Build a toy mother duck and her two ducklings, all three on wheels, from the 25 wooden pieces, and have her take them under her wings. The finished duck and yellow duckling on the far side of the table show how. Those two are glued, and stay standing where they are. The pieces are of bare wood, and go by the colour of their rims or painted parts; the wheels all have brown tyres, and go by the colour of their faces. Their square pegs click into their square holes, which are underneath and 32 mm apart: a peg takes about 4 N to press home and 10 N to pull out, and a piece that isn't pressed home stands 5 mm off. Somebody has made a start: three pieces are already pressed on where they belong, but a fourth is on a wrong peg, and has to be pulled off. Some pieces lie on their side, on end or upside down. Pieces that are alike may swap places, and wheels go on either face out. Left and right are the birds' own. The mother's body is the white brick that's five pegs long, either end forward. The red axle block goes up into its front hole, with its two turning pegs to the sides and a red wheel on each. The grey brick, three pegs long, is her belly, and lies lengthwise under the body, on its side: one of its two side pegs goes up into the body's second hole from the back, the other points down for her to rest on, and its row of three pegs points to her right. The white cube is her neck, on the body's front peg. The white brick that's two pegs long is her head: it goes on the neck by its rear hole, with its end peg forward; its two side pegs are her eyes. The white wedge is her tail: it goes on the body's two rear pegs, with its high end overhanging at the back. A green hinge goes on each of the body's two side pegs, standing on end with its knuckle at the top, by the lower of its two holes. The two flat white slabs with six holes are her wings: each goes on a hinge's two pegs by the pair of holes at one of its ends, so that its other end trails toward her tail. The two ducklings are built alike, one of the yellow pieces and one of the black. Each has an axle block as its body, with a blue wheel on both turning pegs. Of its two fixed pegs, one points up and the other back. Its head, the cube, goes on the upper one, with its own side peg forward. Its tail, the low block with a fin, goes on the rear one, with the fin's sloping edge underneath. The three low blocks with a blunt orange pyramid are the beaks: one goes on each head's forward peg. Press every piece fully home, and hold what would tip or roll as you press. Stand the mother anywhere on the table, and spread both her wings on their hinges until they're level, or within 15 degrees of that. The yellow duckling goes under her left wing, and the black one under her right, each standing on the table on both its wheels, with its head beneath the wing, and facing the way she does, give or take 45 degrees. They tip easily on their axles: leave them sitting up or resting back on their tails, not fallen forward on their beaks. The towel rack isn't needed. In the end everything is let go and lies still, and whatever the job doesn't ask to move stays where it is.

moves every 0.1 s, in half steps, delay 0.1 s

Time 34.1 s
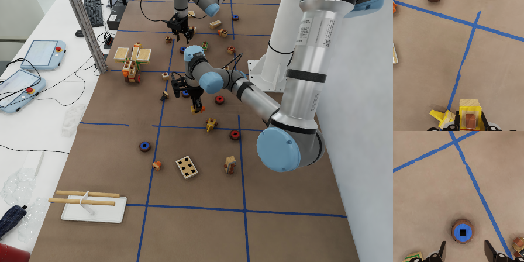C555 R478738583501600500411501546065 L499727440501600500469500595031

R496496500 L598490489498362502490
L596496489498364502490
L580510492500386502490
L564524493500410500490
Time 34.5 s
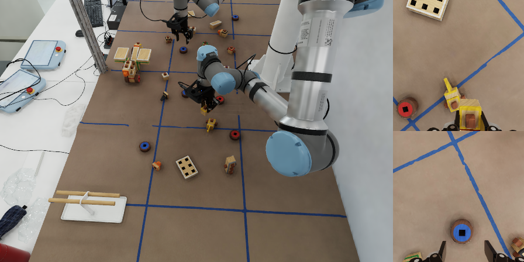C555 R477738583501600500412500547065 L510726439500600500422500563031

L542526496500440500490
L524526497500464500490
L512518497500482500490
L506514496500490500490
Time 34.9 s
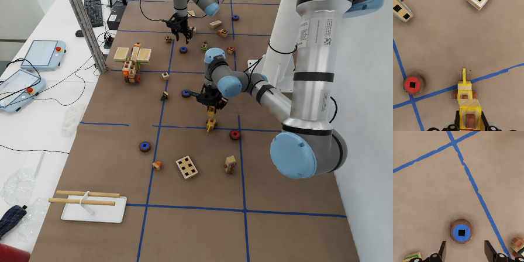C555 R477738583501600500412500547065 L517730439500600500407500536031

L502508498
L500504498
hold
hold
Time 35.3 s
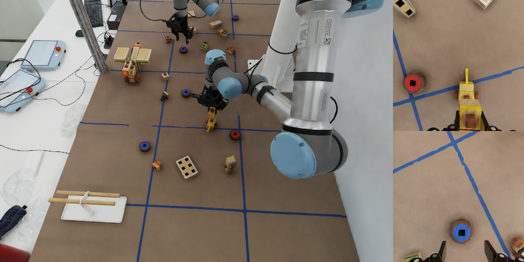C555 R477738583501600500412500547065 L517731439500600500406500534031

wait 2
L500506498
L500514498
L502522498
L502528498498502498490
L504530500
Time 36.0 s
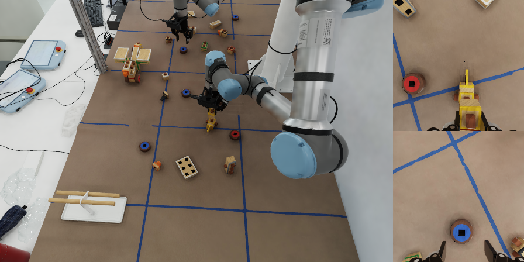C555 R477738583501600500412500547065 L517732438500600500406500534031

L502528500
L502522502
L502516502
L502510504
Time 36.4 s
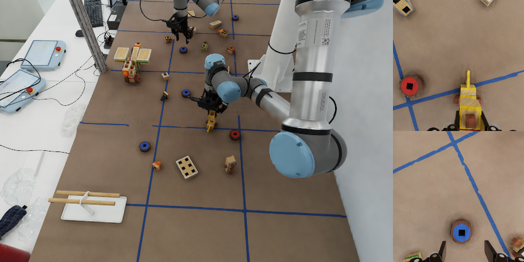C555 R477738583501600500412500547065 L517735438501600499406501534031

L500506504
L500504504
hold
hold
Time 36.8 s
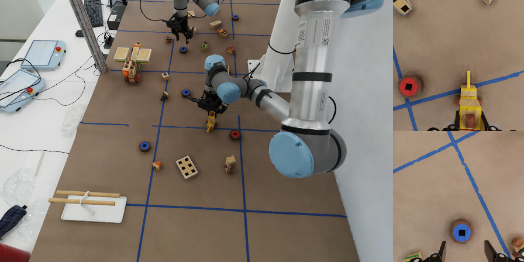C555 R477738583501600500412500547065 L517736438501600499406501534031

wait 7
L500504500
L500506500
L500506500
L500506500
L500506500
L500506500
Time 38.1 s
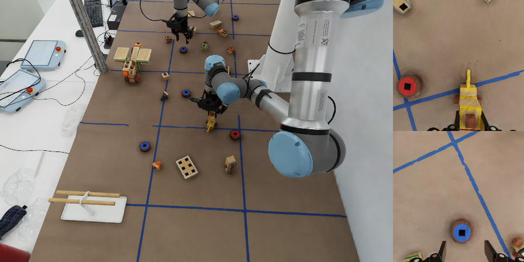C555 R477738583501600500412500547065 L517737438501600499406501535031

L500506500
L500506500
L500506500
L500504500
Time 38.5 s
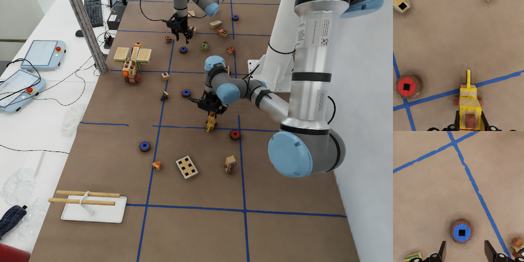C555 R477738583501600500412500547065 L517738438501600499406501535031

L500504500
L500504500
L500504500
L500504500
L500504500
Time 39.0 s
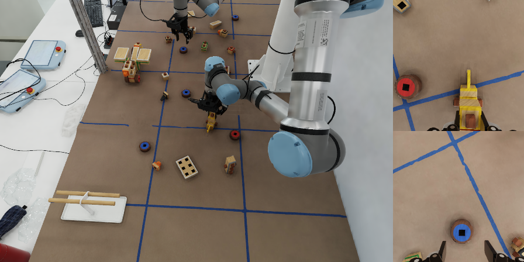C555 R477738583501600500412500547065 L517738438501600499406501535031

L500506500
L500506500
L500506500
L500506500
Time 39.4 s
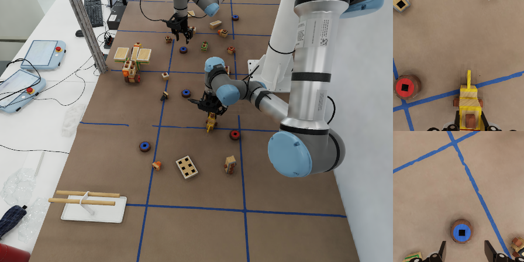C555 R477738583501600500412500547065 L517739438501600499406501534031

L500506500
L500504500
L500504500
hold
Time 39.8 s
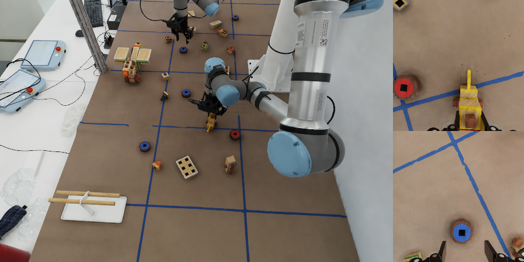C555 R477738583501600500412500547065 L517740438501600499406501534031

L500504500
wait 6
L500498500
L502496498
L502494498
L502492498
L502492498
L502494498
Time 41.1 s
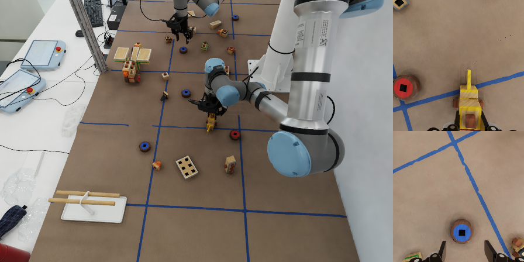C555 R477738583501600500412500547065 L517740438501600499406501534031

L502496498
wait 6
R502510496
R504520494498502500500
R504538492
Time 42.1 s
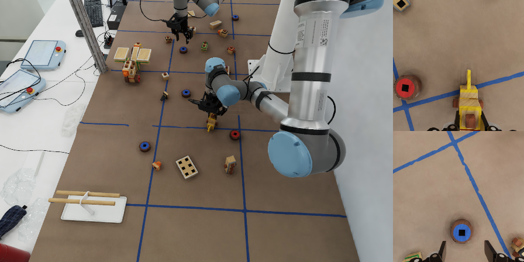C555 R477738583501600500412500547065 L518740438501600499406501534031

R504552490
R504564492
R504570494
R502564494
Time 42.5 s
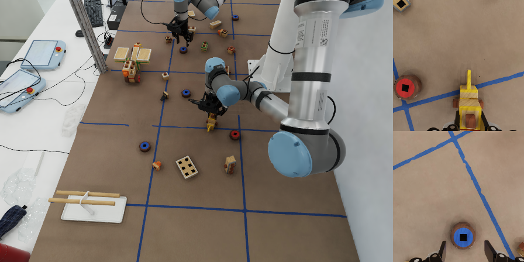C555 R477744582501600500412501547065 L518740438501600499406501534031

R502558496
R502546496
R500536496
R500526496
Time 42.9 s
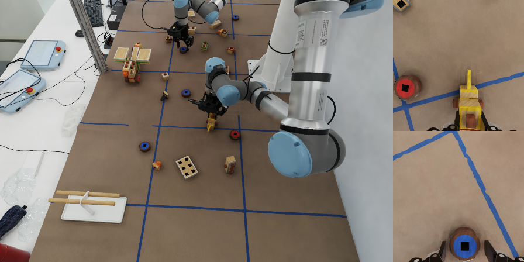C555 R478751582501600500412501548065 L518740438501600499406501534031

R500518496
R500510496
R502506496
R502502496500502502460
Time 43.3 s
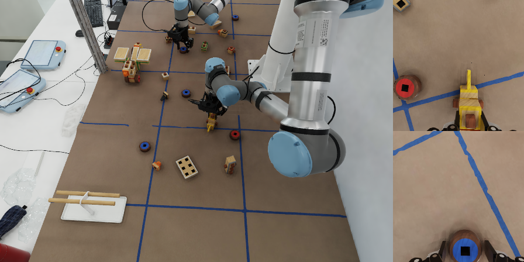C555 R477753582501600500412501548065 L518740438501600499406501534031

R502500498500502502460
R500500498500502502460
hold
R500500500500500500460
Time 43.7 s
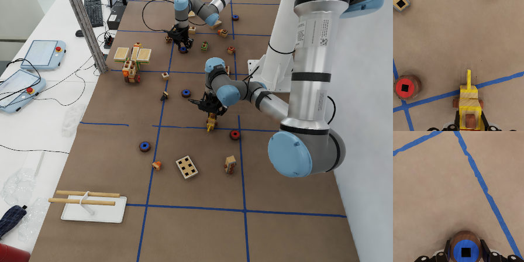C555 R478753581500600500412500548052 L518740438501600499406501534031

R500500500500500500460
R500500500500500500460
R500494502 L500494500
R500488502 L500488500
R500466500 L500466502
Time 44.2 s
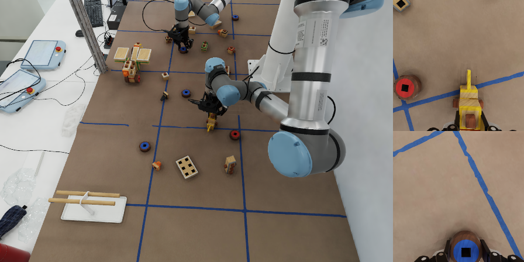C555 R478753581500600500412500548052 L518740438501600499406501534031

R500448498498502498490 L498446504500500502490
R501420472492520498490 L492424532503506516490
R501400448484538497490 L485408563503512530490
R505390406474566493490 L473410611507522554490
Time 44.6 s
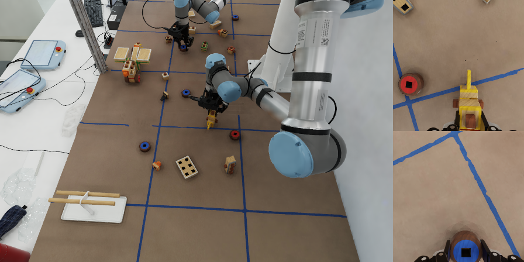C555 R478748580500600498414501550052 L517734439499600499406499535031

R510384371465588488490 L467416652507530572490
R516386343459606480490 L461428686510536586490
R522388329455616472490 L458436708513538595490
R530386324454620462490 L457442722515540599490
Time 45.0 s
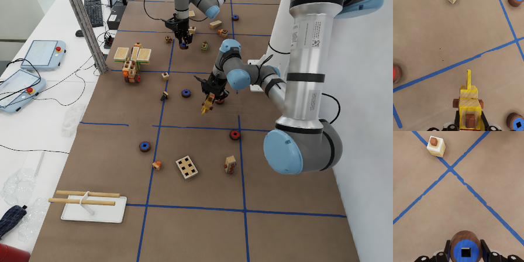C555 R480735566502599485435512575052 L513725455473596503415474545031

R534384324456622454490 L457444728515542601490
R542380330457620446490 L459448726515542601490
R548378333461618438490 L461450724515540601490
R553386345465608434490 L468454700512536592490
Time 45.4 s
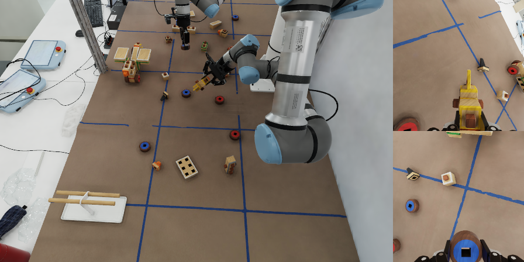C555 R484722545505593465483536592052 L507719482438576517442440556031

R557394355469600431490 L472460676512530582490
R556418373475582437490 L480468631509522562490
R551440387481566445490 L487478597506516546490
R540472414488544461490 L493486558503510530490
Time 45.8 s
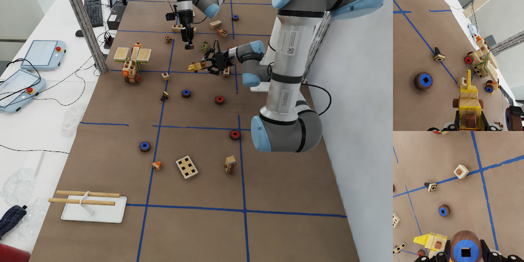C555 R490709528511585449532546583052 L503714505419550531475422558031

R527496435493528474490 L496492534501506518490
R516506457495516484490 L499496518500504510490
R509512472498508492490 L500498508
R505510484 L500500504
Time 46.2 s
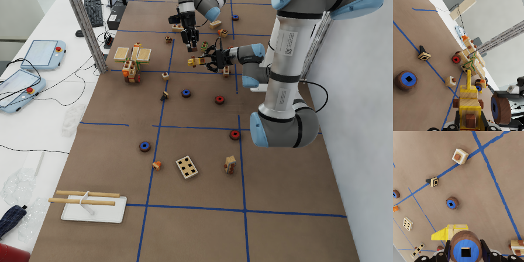C555 R494707519514581443550544575052 L502712510415541534484420558031

R502506490
R500504494
hold
hold
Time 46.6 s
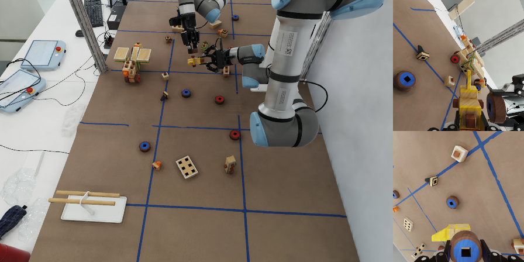C555 R494708518514581443552543574052 L502712510415540534485420558031

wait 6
R500500500500498502490
R500502500498494502490
R500504498498492504490
R500506498496490504490
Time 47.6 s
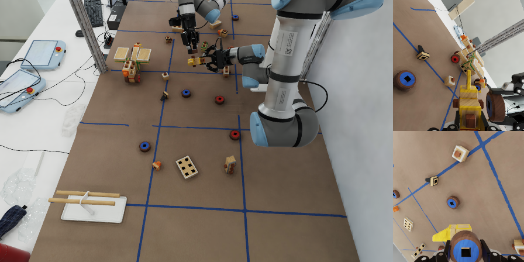C555 R494708517514581443551544574052 L502712510415540534485420558031

R500506496496490506490
R498506496496490506490
R498506496496490506490
R498506496496490506490
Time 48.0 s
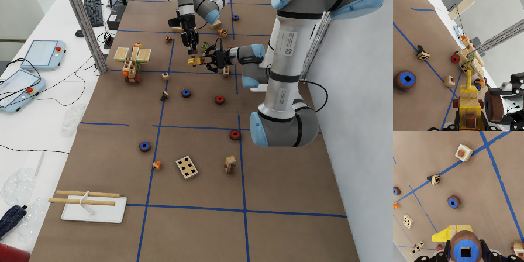C555 R494709517515580442546546576052 L502712510415541534485420558031

R500508496496492504490
R502508496498494502490
R502506496
R502506496
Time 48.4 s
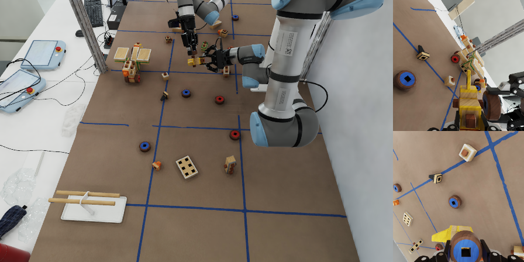C555 R494710517515580442543548577052 L502712510415541534485420558031

R502506496
R502506496
R502506496
R502506496
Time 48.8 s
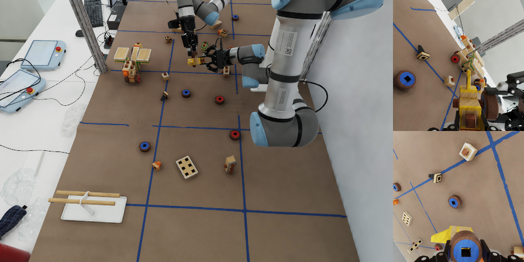C555 R494710516515580442543548577052 L502712510415540534485420558031

R502506496
R502506496
R502506496
R502506496
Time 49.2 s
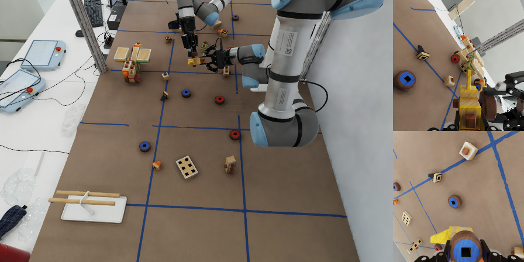C555 R494711516515580442542548577052 L502712510415540534485420558031

R502506496
R502508496
R502508496
R502508496
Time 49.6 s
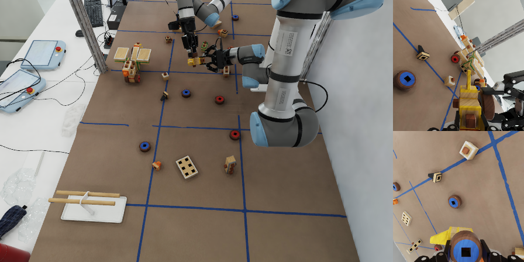C555 R494712515515580442542548577052 L502712510415540534485420558031

R502508496
R502506496
R502506496
R502504498
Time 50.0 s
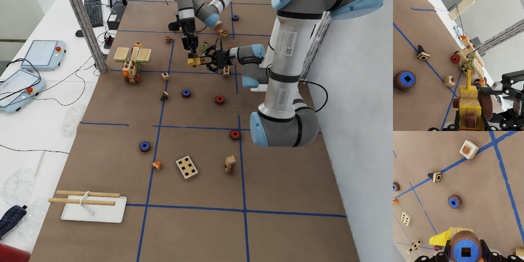C555 R494713515515580442542548577052 L502712510415540534485420558031

hold
hold
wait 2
R502502498500500498514
R500500500500500498514
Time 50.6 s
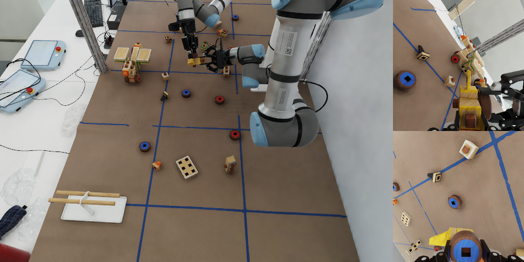C555 R494713514515580442542548577052 L502712510415541534485420558031

R500500500500500498514
R502500500500500498514
R500496504500500500511
R498490506
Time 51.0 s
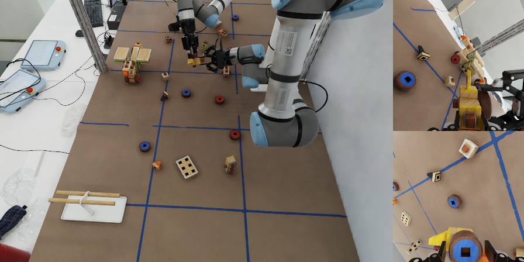C555 R494713514516580442543548577066 L502712510415540534485420558031

R495474518
R491460530
R493446562500496502500
R498436590502492504500
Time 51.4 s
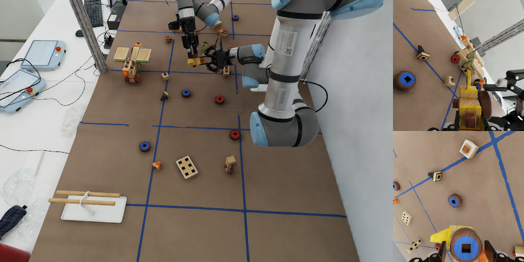C555 R494711516516580442542548577065 L502712510415540534485420558031

R520448627504480508500 L502500506496502504490
R542466658507470514500 L502498510492506508490
R565490679511460517500 L505496522481516521490
R579508690511452519500 L510496532471526531490
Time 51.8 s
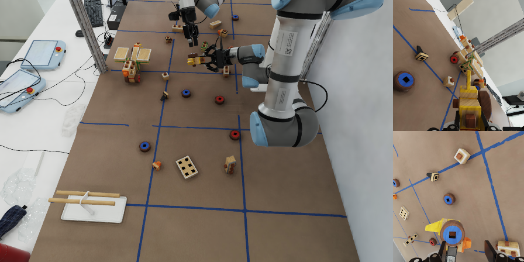C555 R497705531518582445533548581065 L502712511415539535488420559031

R588520696513448521500 L512494543460538544490
R594526700513446521500 L513492553450546552490
R596530700513446521500 L515490561445552561490
R596532702513446523500 L515490565439554565490
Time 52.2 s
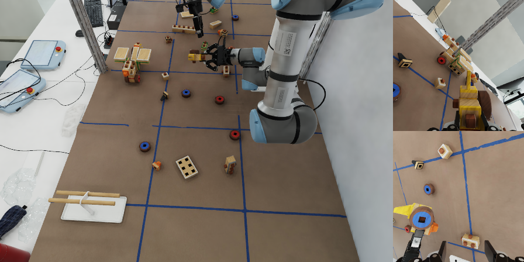C555 R507707552521585453514545588065 L503711516415531542508429570031

R596534702513446523500 L517488569435558571490
R596534702513446523500 L518488573433562573490
R598534699515446523500 L518488575432564577490
R600534699515446523500 L518486577430566580490
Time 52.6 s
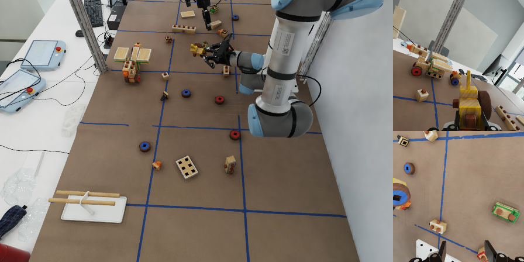C555 R519712579522590464486540591065 L505709526420520557547461579031

R600534699515446521500 L518486579430568582490
R600534699515444521500 L520486579428568582490
R598534697513444521500 L520486579428568582490
R598534697513444523500 L520488579428568582490
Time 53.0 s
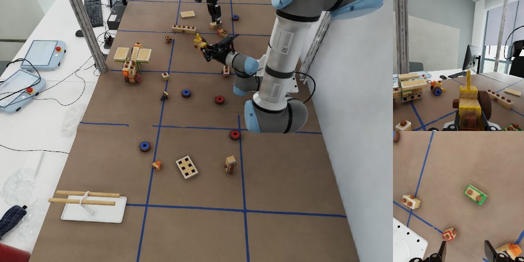C555 R530716599521594473465533588065 L507708534432515572572498569031

R598534697513444523500 L520488579430568580490
R598534697513446523500 L520490577430568580490
R598534697513446523500 L517492569437560571490
R598532697515446523500 L515492561445554563490
